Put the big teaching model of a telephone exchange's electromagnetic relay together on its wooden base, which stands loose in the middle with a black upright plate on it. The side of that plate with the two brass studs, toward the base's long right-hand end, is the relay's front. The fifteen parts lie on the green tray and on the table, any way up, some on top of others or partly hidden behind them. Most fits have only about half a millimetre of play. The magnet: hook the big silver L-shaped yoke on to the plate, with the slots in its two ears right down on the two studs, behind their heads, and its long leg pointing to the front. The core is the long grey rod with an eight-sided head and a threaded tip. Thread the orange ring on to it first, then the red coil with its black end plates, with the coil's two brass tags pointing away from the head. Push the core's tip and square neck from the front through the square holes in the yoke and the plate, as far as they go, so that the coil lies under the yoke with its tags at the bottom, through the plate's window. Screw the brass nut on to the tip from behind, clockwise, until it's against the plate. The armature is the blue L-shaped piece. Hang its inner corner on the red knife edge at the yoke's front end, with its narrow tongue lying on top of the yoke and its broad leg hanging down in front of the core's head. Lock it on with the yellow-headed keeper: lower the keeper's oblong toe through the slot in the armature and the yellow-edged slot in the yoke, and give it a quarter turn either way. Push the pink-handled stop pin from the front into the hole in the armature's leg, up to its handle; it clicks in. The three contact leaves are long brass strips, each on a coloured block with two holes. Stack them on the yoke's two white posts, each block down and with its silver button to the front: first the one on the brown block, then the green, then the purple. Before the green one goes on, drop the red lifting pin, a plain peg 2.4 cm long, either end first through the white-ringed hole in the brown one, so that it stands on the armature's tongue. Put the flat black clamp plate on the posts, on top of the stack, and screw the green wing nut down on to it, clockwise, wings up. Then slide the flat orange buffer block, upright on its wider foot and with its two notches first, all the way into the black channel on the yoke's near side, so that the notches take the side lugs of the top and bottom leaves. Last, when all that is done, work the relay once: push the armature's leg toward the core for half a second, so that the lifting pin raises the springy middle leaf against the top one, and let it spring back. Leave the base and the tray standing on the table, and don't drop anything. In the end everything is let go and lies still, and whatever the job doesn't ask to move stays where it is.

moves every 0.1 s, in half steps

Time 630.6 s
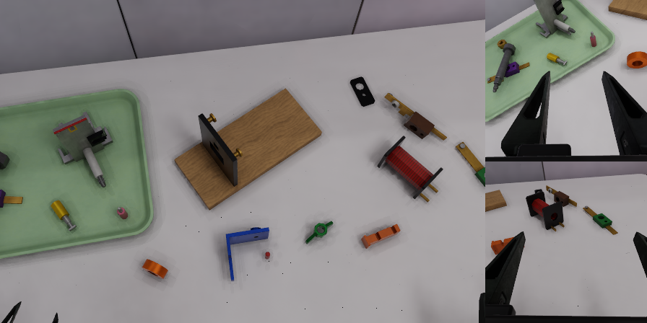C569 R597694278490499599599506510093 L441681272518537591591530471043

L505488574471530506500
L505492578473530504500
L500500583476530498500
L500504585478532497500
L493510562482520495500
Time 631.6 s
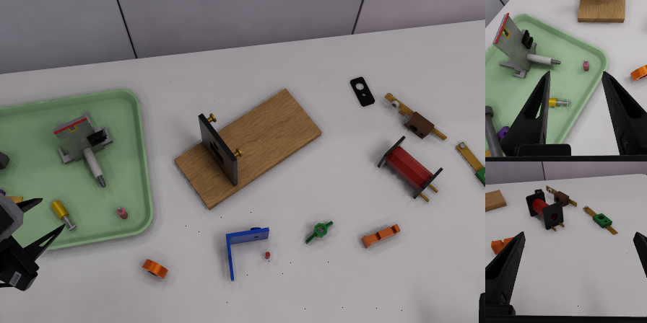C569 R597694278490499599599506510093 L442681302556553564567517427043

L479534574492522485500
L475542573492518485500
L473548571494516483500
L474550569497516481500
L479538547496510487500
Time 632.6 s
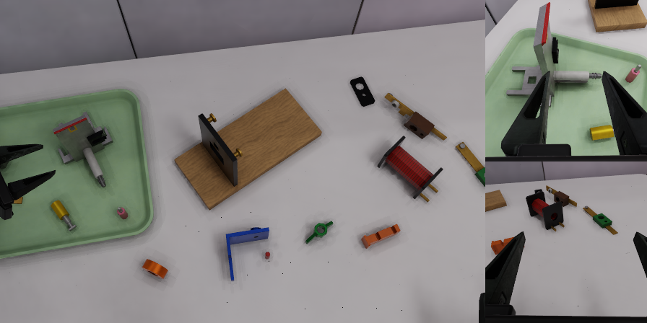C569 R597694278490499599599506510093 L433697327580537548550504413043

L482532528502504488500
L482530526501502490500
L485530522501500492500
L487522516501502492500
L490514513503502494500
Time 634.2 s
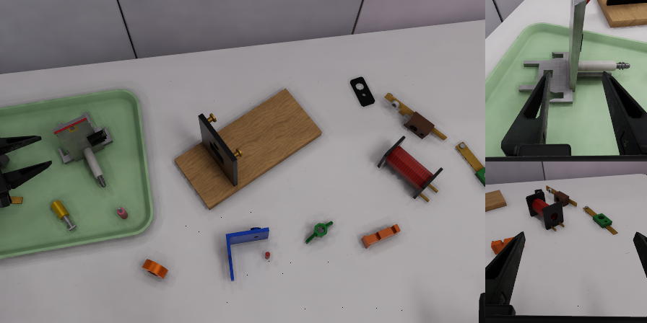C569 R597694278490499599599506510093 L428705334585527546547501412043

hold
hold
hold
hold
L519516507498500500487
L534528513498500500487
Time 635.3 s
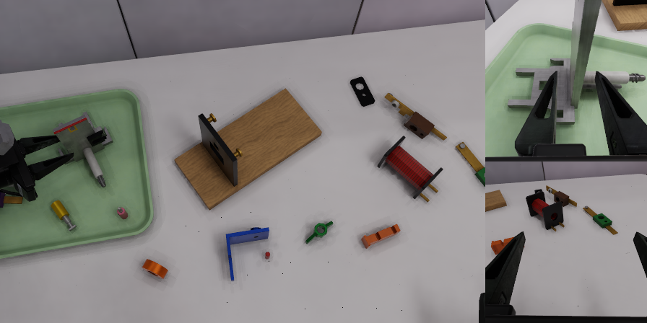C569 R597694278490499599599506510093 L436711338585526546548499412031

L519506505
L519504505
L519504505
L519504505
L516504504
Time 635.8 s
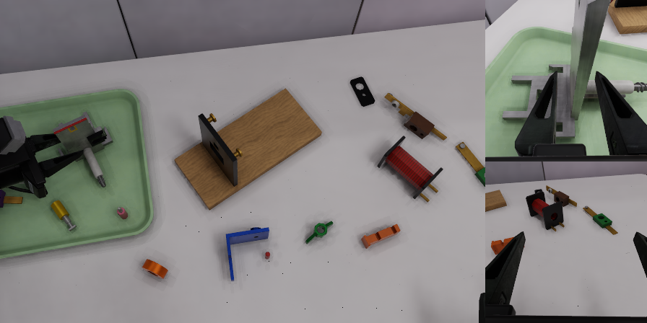C569 R597694278490499599599506510093 L439712339585526546548500412031

L512502502
L506502499
L504500499500502502469
L504500499500502502469
L504500501500500500484
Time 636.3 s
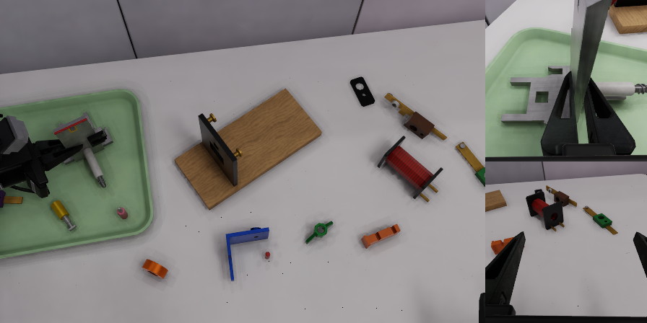C569 R597694278490499599599506510093 L440712339585526546547500412008

L504500501500500500493
L504500499500502500493
L504500499500502500493
hold
hold
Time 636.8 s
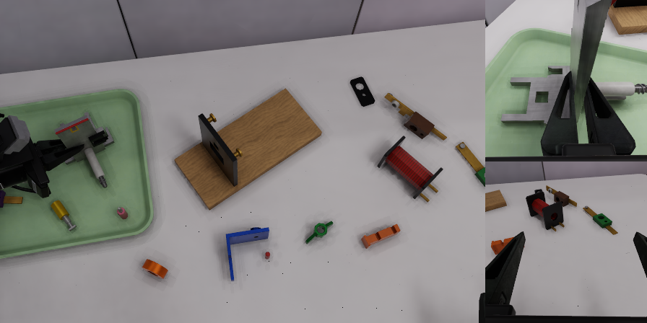C569 R597694278490499599599506510093 L440712339585526545547500412008

hold
hold
R481480507501488490460 L498470502
R461460515503474478460 L496440501
R461458518501472478471 L512428488500502500493
R461464520499474480490 L528424474500504500493
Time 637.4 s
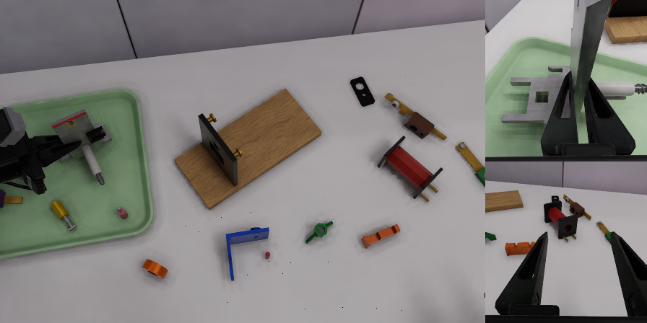C569 R590687280474497597596493526052 L441706338585529544547496412008

R467474517498480484500 L535436469498506498493
R473476518500486486500 L540448459494508497493
R469476516502482484500 L545456452490508497493
R473474520502484484500 L550458447489508494493
R478486513499488490500 L533466467494506497493
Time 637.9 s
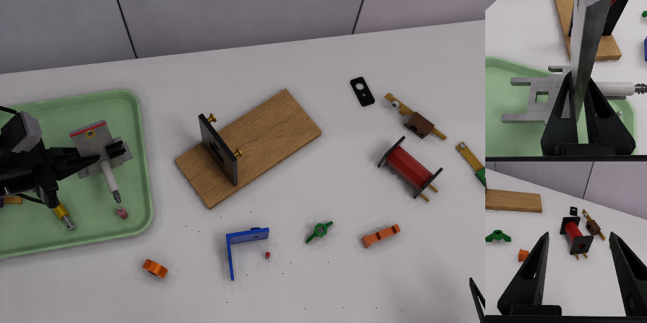C569 R583681283459499591589480540051 L452697328588530536541486410008

R476488513499488490500 L531466466494506497493
R471480516502486486500 L539464457492506497493
R463474519504482484500 L550458447491508495493
R472486512501488492500 L534466465496506497493
R461490506499482492500 L533468467496506497493
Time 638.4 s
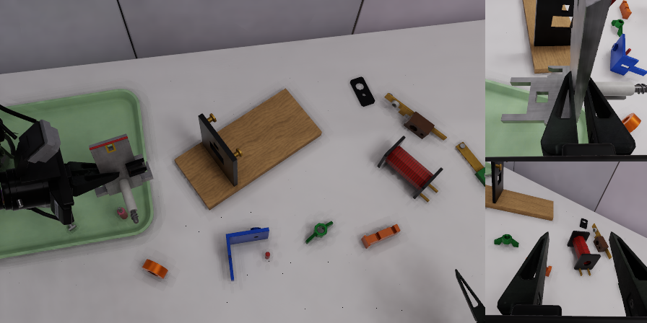C569 R577676285448500586582470549051 L460691319590531529536478410008

R458486512504482486500 L541466457490506497493
R453480515506478485500 L550460447491508495493
R472492514501488490500 L532468464497506495493
R472492514503490490500 L531468466499506496493
R458488512508482487500 L541466457493508495493
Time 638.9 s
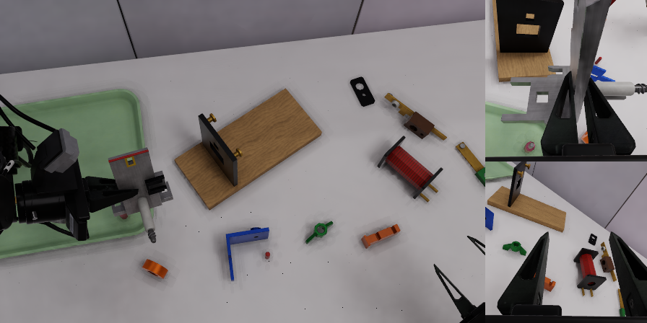C569 R568672287436500577570459558051 L469686310592531521532468411008

R450484513508480487500 L550460447491510495493
R468496511501488490500 L532468464496506497493
R464496509501486490500 L532470464498506498493
R456492510508484489500 L541466457493506495493
R446490512510480487500 L550460447491510495493
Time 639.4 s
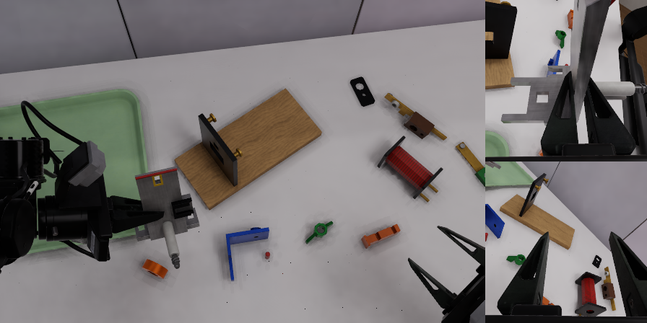C569 R559669289427501568558449563051 L479680300594531513526457413008

R462500509503486490500 L532470464499508496493
R462500509503486492500 L532470464499506496493
R451496505508482489500 L539468457493506495493
R443496506510480487500 L551460445493510495493
R461502506505486493500 L532468464499508496493
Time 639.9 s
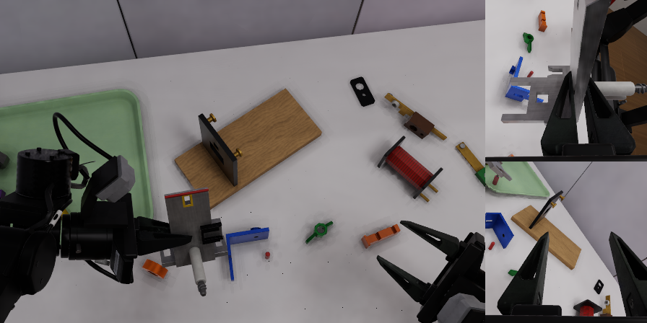C569 R548667290418502557545440567051 L489675290595530506521450416008

R453504505507484491500 L511482483505504497493
R435502501514478488500 L498492498
R439504501507480491500 L498492500
R437512501508480489500 L498492500
R428512495514476488500 L498492500
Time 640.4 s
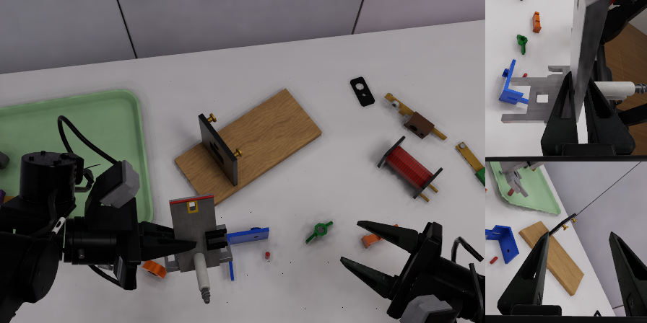C569 R535666289410503543529430565051 L490674289596529505519450415008

R438512495509478491500 L500494500
R436518493509480491500 L500496500
R429518487514478490500
R435518488511478492500
R435524486511480492500
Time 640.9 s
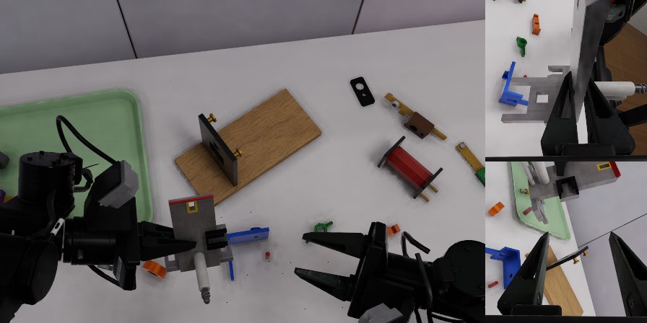C569 R521668286404504526513421560051 L490673289596528505519451415008

R434524482513480494500
R436524480511480494500
R459520492505486495500
R467516493505490495500
R467514491507490497500
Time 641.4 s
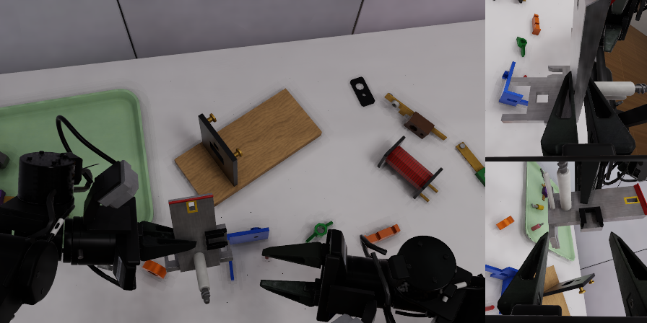C569 R510671283401506514503416554051 L490673289596528505519451415008

R467512489507490497500
R473514492505490497500
R477510491504492499500
R481508493504494499500
R483506493502494498500
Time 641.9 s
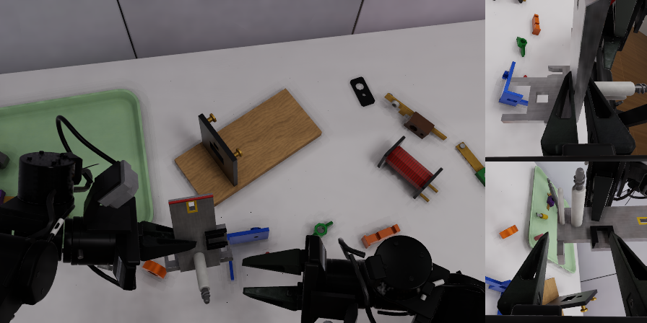C569 R505673281401506508498414550051 L490673289596528505519451415008

R482506495502494498500
R483506493504494499500
R487506494
R492504497
R496502497
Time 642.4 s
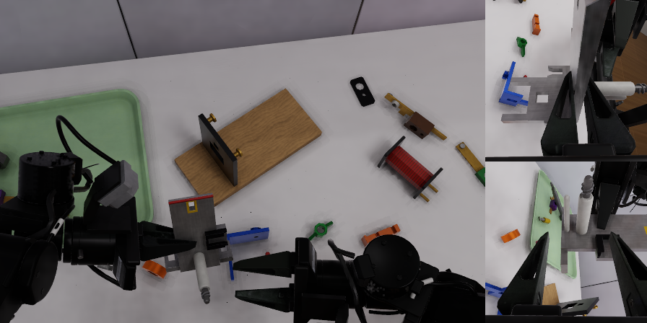C569 R502674280400507505496413549051 L490673289596528505519451415008

R496500499
hold
R478502501500498500491
R464502501498498500491
R465506503496500499495
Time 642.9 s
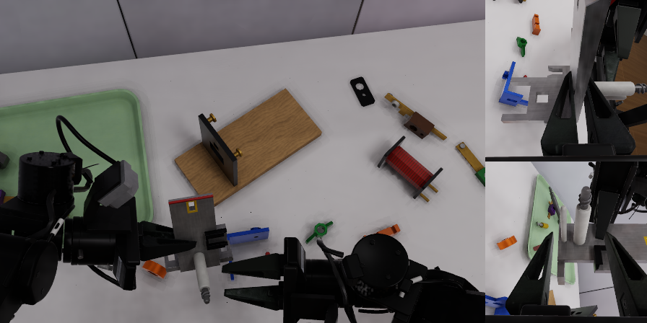C569 R498673280400506504496413548043 L490673289596528505519451415008

R469510504
R473508504
R475506502
R483504504
R486504502
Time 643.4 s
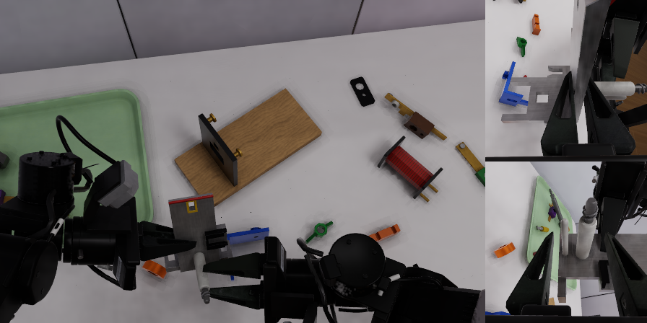C569 R493674280400507504496413549043 L490673289596528505519451415008

R486504502
R484504502
R482504501
R488504502
R494506501
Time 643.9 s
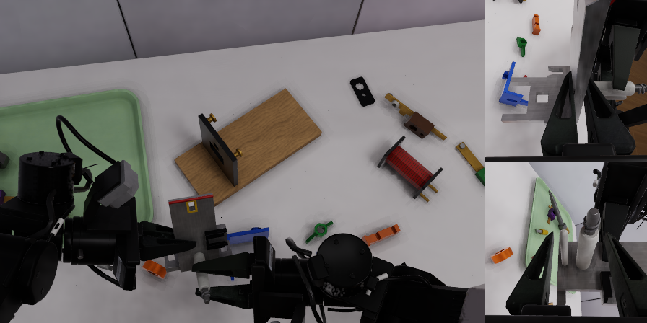C569 R490674280400507504496413549043 L490673289596528505519451415008

R498504502
R500500502498500500460
R500500502498500500460
R500500502500502500473
R500500500500500500473
R500500502500500500473
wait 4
L500500500500500500515
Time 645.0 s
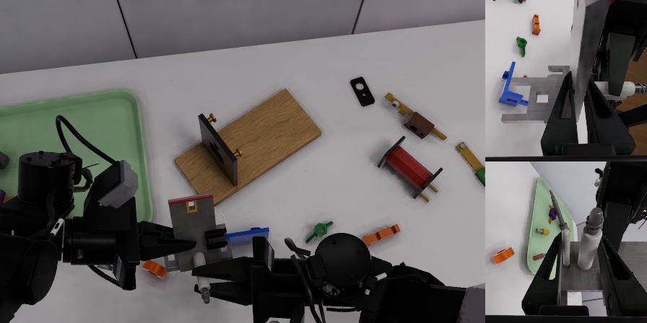C569 R490675280400507504496413549028 L490673289596528505519451415009

L500500500500500500515
L500500500500500500512
R502490498
R502490498
R502490498
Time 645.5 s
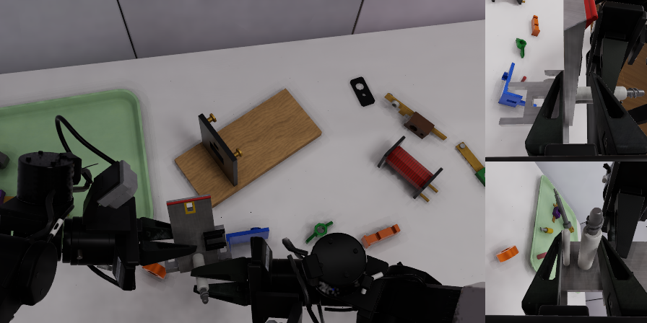C569 R489676280400509504494413550028 L490672289596528505519451415022

R502492500
R502494500 L473496502
L449490503
L436486507
L436486507494496501500
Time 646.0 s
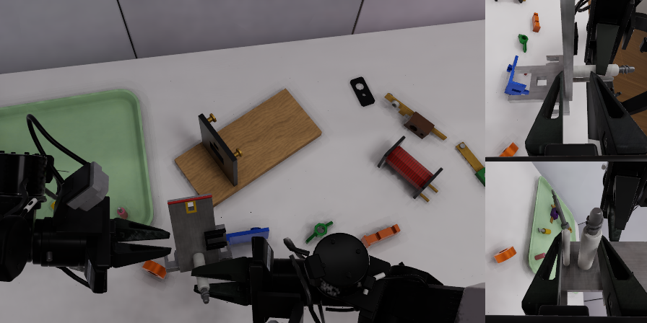C569 R489676280400508504495413550028 L481670288596528504517454413022

R513486524489512504490 L452490511502484500500
R523474550480522509490 L465494517510470501500
R522474544489518508490 L480492501516480502500
R520470541486516510490 L479484495520480503500
R523468550478520511490 L475488504520472501500
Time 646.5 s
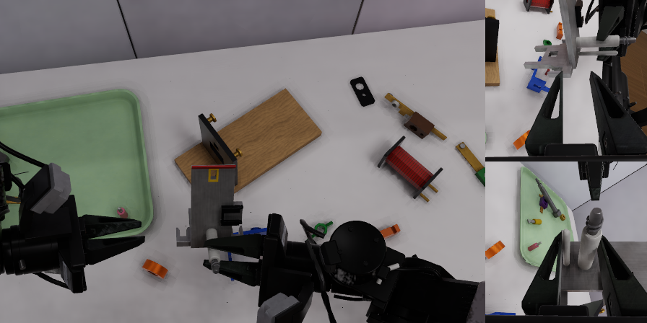C569 R494671289402503517508422562028 L474668291593527524534459415022

R529460565478526513490 L471488506524466502500
R529456563478526513490 L469484502528468504500
R527458561478526513490 L470484500526468504500
R529458561478526513490 L471486502524466502500
R527460561478526513490 L471486502526466502500
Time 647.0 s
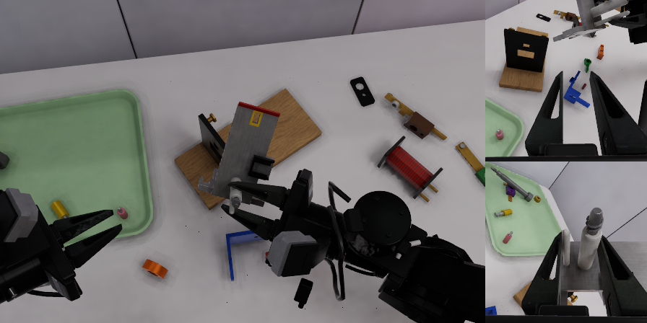C569 R501663305408500539531439573028 L466665295581521555559477423022

R527460561478526513490 L471488502524468504500
R523468560478526513490 L471488502522470503500
R521476562476526513490 L473488504522470501500
R518486559474524510490 L473488504522468501500
R513494561475524508490 L473490504522468501500
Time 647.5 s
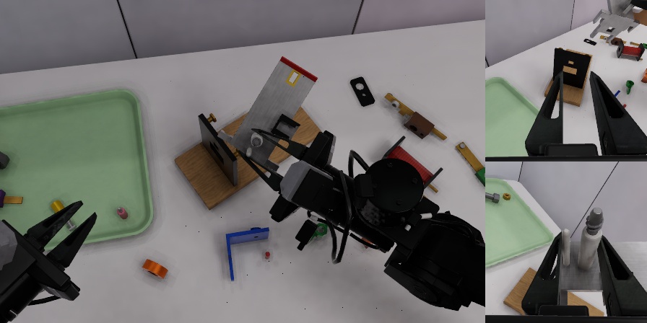C569 R506657319420502559554461575028 L459662298560509579580492440022

R507506560475524508490 L475490502522470501500
R503516559475524508490 L475492502522470501500
R495536558471524506490 L488496500512484502500
R492548555471524504490 L501502496
R484560550473520502490
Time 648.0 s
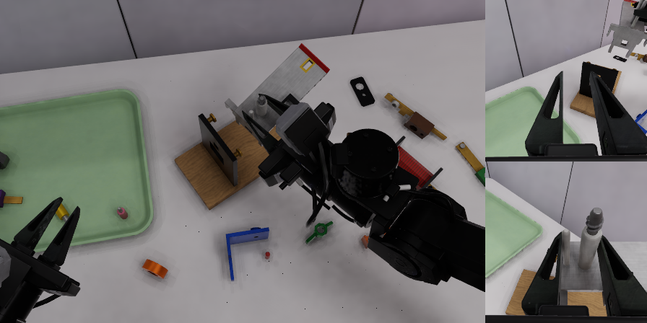C569 R507661332433511574572483567028 L454660299546500589589499454022

R483560544476516500490
R485556536480514501490
R489536523488508498490
R491530519490506499490
R493524519490508501490
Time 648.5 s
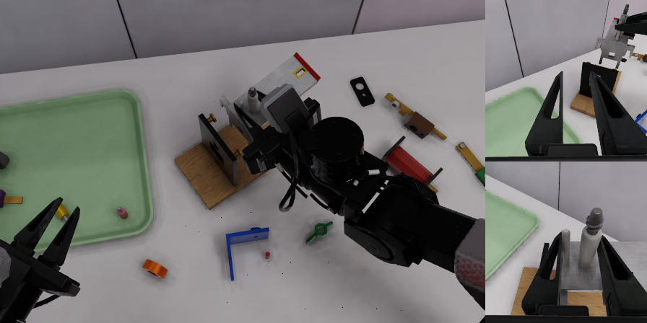C569 R505670338440521577578493562028 L454660299546500589589500454022

R493526519490508501490
R494526515492506501490
R496522514494506499490
R496520514494506499490
R496516514494504501490
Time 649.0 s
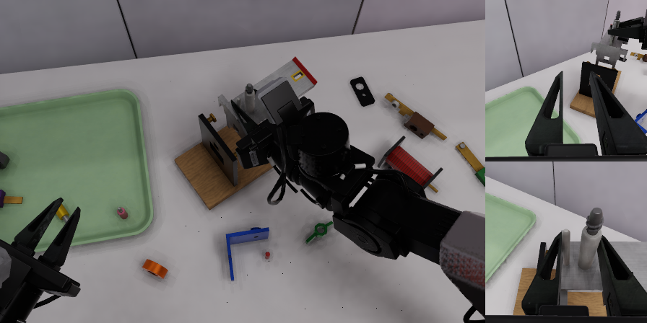C569 R504674341443524579581498559028 L455660299546500589589500454022

R496518514492504499490
R498516512494504499490
R499510508
R499506504
R499504504
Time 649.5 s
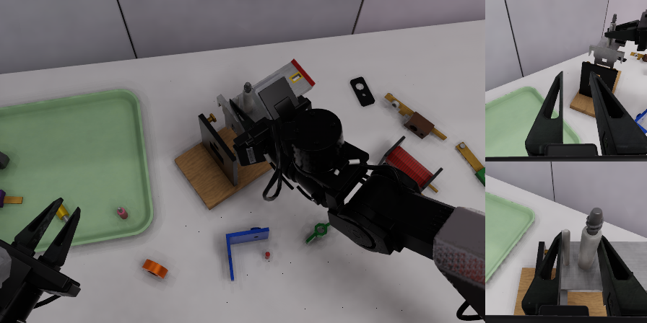C569 R503676342445527579582499558028 L455660299546500589589500454022

R501502504
R499502504
hold
hold
hold
hold
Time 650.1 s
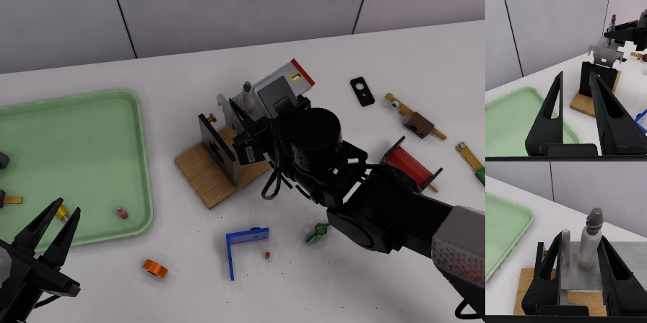C569 R503676343445527579582499557028 L455660299546500589589500454022

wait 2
R491500493
R482500487
R474500484500498502490
R472502484
R480508487
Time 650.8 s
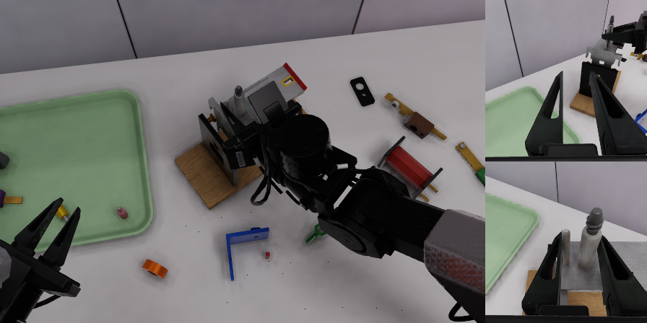C569 R500676341445526580582500557028 L455660299546500589589500454022

R482514487
R489516492
R496518497
R502518500
R500516498
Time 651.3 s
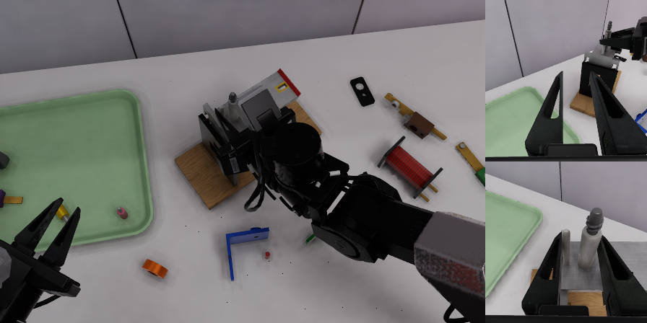C569 R498678340445526579582500557028 L455660299546500589589500454022

R499514496
R495512493
R497510495
R502508498
R504512499
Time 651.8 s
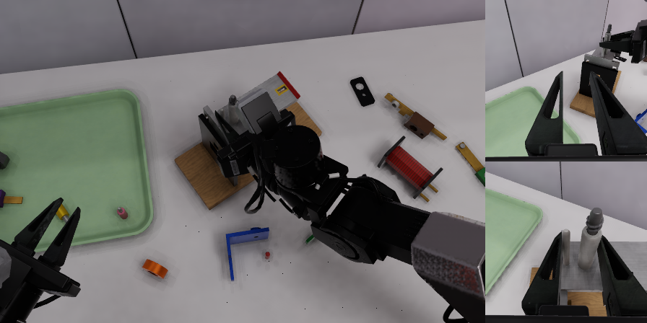C569 R498680340445526579582500557028 L455660299546500589589500454022

R502514500
R500512500
R500512500
R498512498
R496514497
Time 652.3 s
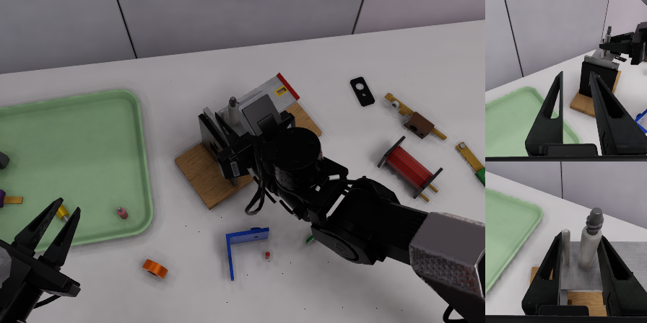C569 R498681339445525579582501557028 L455660299546500589589500454022

R497514495
R499512496
R502512498
R504516501
R502520502
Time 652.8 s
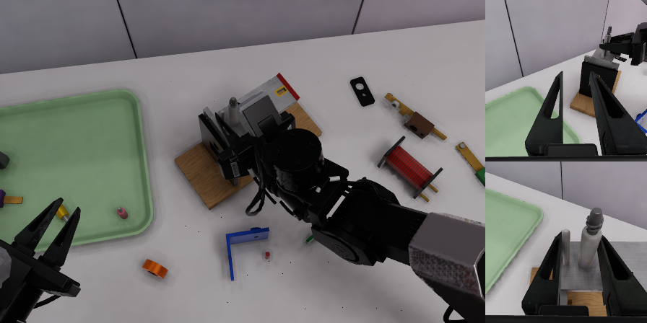C569 R498681339444525579582501557028 L455660299546500589589500454022

R498520502
R498520502
R498518502
R498518502
R498518502
R498518502
R498518502
R500514500
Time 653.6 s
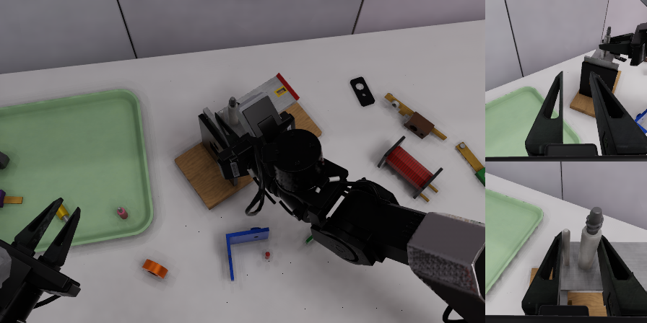C569 R498681340444524580582501557028 L455660299546500589589500454022

R500514500
R500512500
R500510500
R500510500
R500510500
R500508500
hold
R500494498
R500494498
R502494498
R500494498
R500496498
hold
R500498500502500500515
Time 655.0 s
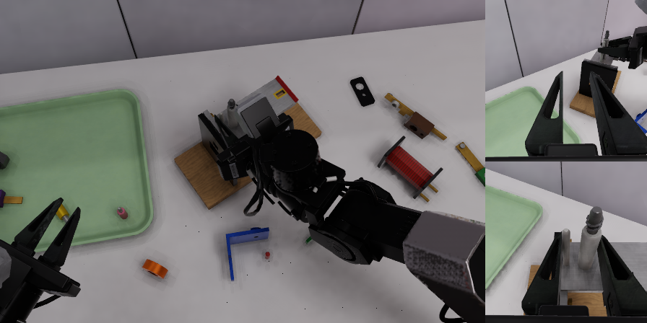C569 R498683340445526579582501557028 L455660299546500589589500454022

R500498500502500500515
R500498500500500500512
hold
hold
hold
